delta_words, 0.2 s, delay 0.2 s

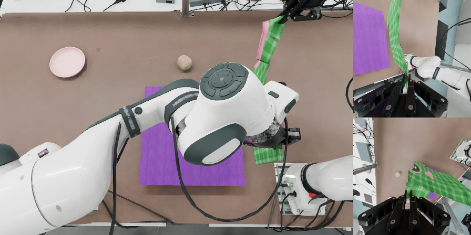R 288 478 451, -32 95 5, 28 14 -95, 12. L 257 561 108, 57 82 -9, 82 -57 -4, 12. Camera 1042, -2 95 32, 100 2 0

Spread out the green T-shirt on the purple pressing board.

R right 20 down 45 near 2 tipaway 2 close 11 L right 26 up 10 away 6 ccw 2 tipright 3 close 12
